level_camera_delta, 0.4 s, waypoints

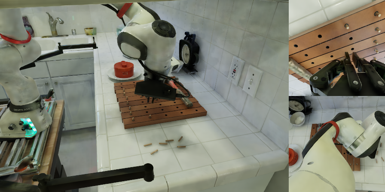R 26 424 671, -8 92 38, -99 -13 10, 15. Camera 500, 0 52 86, 100 0 0

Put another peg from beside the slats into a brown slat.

R454491409453528521499
